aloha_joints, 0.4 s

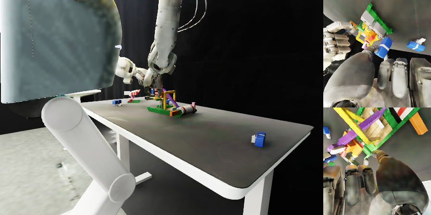R joints 119 -6 -66 102 -138 -23 -17, 400 2 92, 49 10 -87, 12 -99 -5, 22, tips -36 -80 201, -31 -106 199, -18 -75 101, 2 -78 93, 20 -85 82. L joints 91 -57 -32 99 -70 -23 -9, 483 132 131, 13 -61 -78, 99 15 5, 26, tips -46 83 195, -45 118 196, -21 77 100, 0 79 94, 18 86 83. Camera -139 -683 200, 63 75 -19, 77 -64 0
[1.580, -0.989, -0.551, 1.724, -1.224, -0.409, -0.151, 0.27, -0.046, 0.083, 0.195, -0.045, 0.118, 0.196, -0.021, 0.077, 0.100, 0.000, 0.079, 0.094, 0.018, 0.086, 0.083, 2.084, -0.113, -1.148, 1.775, -2.413, -0.406, -0.294, 0.23, -0.036, -0.080, 0.201, -0.031, -0.106, 0.199, -0.018, -0.075, 0.101, 0.002, -0.078, 0.093, 0.020, -0.085, 0.082]

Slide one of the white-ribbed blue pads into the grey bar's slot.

[1.565, -1.006, -0.544, 1.753, -1.197, -0.437, -0.166, 0.00, -0.046, 0.083, 0.195, -0.045, 0.118, 0.196, -0.021, 0.077, 0.100, 0.000, 0.079, 0.094, 0.018, 0.086, 0.083, 2.084, -0.113, -1.148, 1.775, -2.413, -0.406, -0.294, 0.26, -0.036, -0.081, 0.200, -0.031, -0.105, 0.199, -0.018, -0.075, 0.101, 0.002, -0.078, 0.094, 0.020, -0.085, 0.082]
